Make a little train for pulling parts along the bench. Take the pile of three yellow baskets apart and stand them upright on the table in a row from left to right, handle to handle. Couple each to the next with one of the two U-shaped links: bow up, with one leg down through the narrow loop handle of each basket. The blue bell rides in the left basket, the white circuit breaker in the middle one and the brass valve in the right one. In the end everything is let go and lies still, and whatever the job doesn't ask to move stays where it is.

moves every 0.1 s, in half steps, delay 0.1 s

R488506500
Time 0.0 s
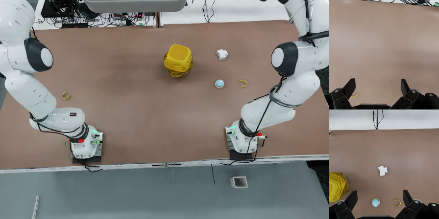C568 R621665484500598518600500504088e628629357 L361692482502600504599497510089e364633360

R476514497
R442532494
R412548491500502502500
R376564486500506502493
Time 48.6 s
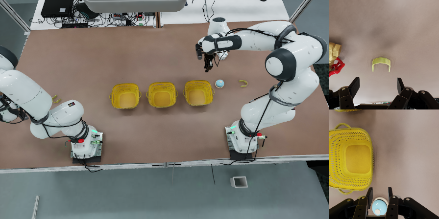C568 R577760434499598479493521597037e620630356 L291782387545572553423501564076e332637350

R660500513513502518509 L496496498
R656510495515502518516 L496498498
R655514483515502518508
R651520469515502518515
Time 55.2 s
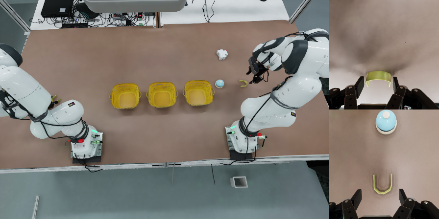C568 R654779425478597497491501600075e636628352 L295795393545571554423500564055e327644360

L504500500500500500460
L504500500500500500460
L504500500500500500460
hold
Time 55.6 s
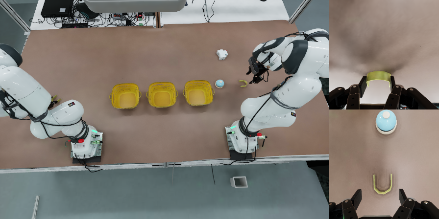C568 R654779425478597497491501600075e636628352 L295795393545571554423500564050e327644359

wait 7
L504488500
L504478500
L518462505500504502490
L532446507502506504490
L563434524505520516490
L591428537507534528490
L622424560513556542490
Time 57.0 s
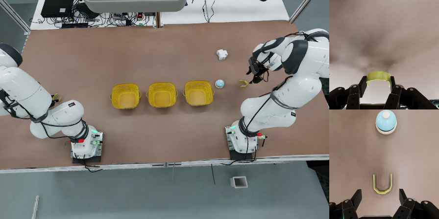C568 R654779425478597497491501600075e636628352 L300791395545571554426496567050e332640356

L642424574516572553490
L646426579520584559490
L640432576520590559490
L628438570522594557490
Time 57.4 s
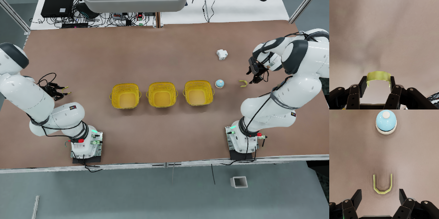C568 R654779425478597497491501600075e636628352 L321783407544579544457475587050e347631347

L618442566522596555490
L608448561520598551490
L604452559519600547490
L600456555519602543490
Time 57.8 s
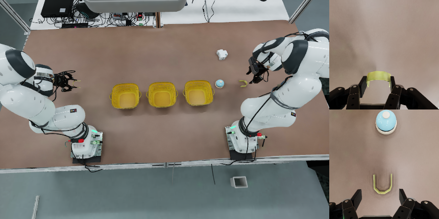C568 R654779425478597497491501600075e636628352 L341777418540586530512462592050e357627340

L598458553519604539490
L596458551519604535490
L594458553517606531490
L592458551515606526490
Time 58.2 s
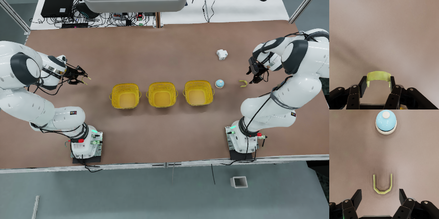C568 R654779425478597497491501600075e636628352 L358773424536592516564463567050e362626337

L595458547513608522490
L595460539511608516490
L593464535508610512490
L589468529506610508490
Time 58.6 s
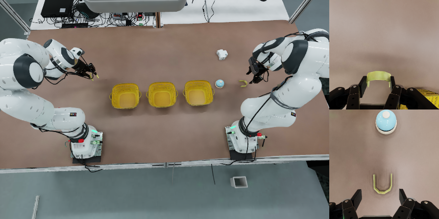C568 R654779425478597497491501600075e636628352 L373768428531595504593469519050e365626338

L587474527504610506490
L587478523502610504490
L587482519500612502490
L588484515500612496490
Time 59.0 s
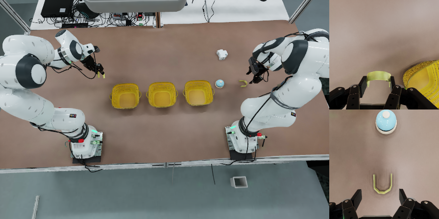C568 R654779425478597497491501600075e636628352 L388763429528596490589471464050e367627340

L586484511498610494490
L584484505496610490490
L582484501496610488490
L582484497495608482490
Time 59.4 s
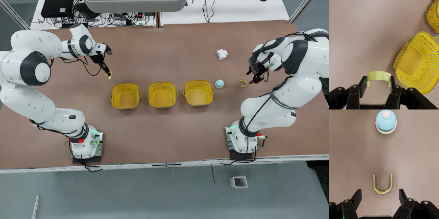C568 R654779425478597497491501600075e636628352 L403761426523594475552467422050e370628346

L582484491493608480490
L581486484493606476490
L581486480491606472490
L583488475491604468490
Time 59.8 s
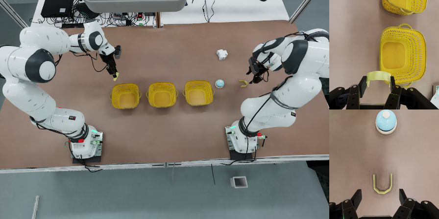C568 R654779425478597497491501600075e636628352 L417758421519590461498461408050e373630352

L581490471489604466490
L583492465487602462490
L585492461487600460490
L587496455485596454490
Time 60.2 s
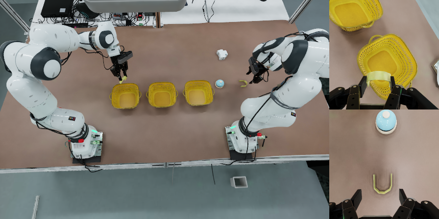C568 R654779425478597497491501600075e636628352 L431756412513584448444463426050e376633357

L592498451484594451490
L600502445482590447490
L610506441480588445490
L610518451482570451490
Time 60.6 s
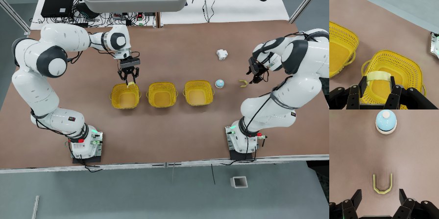C568 R654779425478597497491501600075e636628352 L445756401507577437408480466050e381637364

L605526463483554461490
L576540486489532476490
L552550504492518486490
L527546517496508494490
